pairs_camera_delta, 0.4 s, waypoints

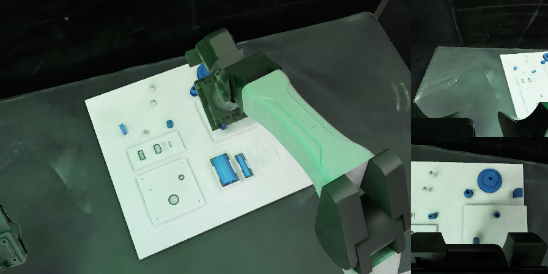R 44 -31 798, -13 5 99, 92 -37 15, 38. L -304 144 534, -24 -38 90, 95 -29 13, 73. Camera 767, 0 -42 -91

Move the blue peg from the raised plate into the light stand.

R: position x=-1 y=+2 z=+7 rotation rx=+0.0 ry=+0.1 rz=+0.0 grip=-1 | L: position x=+0 y=+0 z=+0 rotation rx=-0.1 ry=+0.0 rz=+0.1
